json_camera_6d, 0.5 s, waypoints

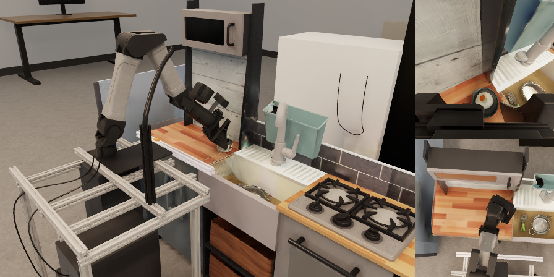R 52 17 1323, 75 50 43, 25 38 -89, 74. Camera 679, 0 -92 -40
{"arm": {"position": [0.052, 0.017, 1.323], "rotation": [0.608, -0.777, -0.164, 0.250, 0.384, -0.889], "gripper": 0.074}}

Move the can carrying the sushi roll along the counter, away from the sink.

{"arm": {"position": [0.054, 0.023, 1.328], "rotation": [0.610, -0.775, -0.165, 0.251, 0.386, -0.888], "gripper": 0.074}}
